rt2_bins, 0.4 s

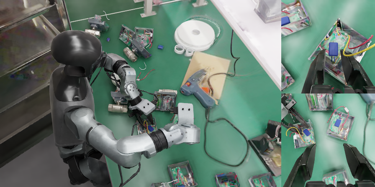R 320 -176 132, 10 58 -81, 94 -32 -12, 49. L 242 -84 31, 29 -63 -72, -91 -42 1, 25. Camera 74 -572 972, 15 56 -82, 96 -27 0

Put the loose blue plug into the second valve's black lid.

0 128 128 128 128 128 128 68 123 138 140 128 127 128 180
